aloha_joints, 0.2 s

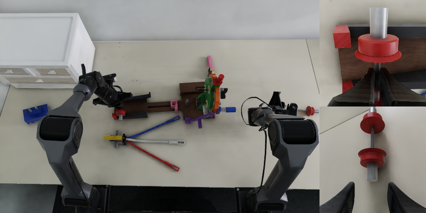R joints 1 114 -43 86 -45 9, 346 -453 49, 33 -72 -62, -86 4 -50, 36. L joints -3 115 -73 -20 55 6, 365 216 59, -2 -27 -96, 7 -96 26, 5. Camera -11 4 989, 37 5 -93, 2 -100 -4
[-0.060, 2.002, -1.281, -0.352, 0.957, 0.106, 0.06, 0.014, 1.993, -0.751, 1.507, -0.786, 0.151, 0.36]

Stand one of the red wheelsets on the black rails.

[-0.054, 2.015, -1.272, -0.357, 0.935, 0.125, 0.00, 0.014, 1.993, -0.751, 1.507, -0.786, 0.151, 0.37]
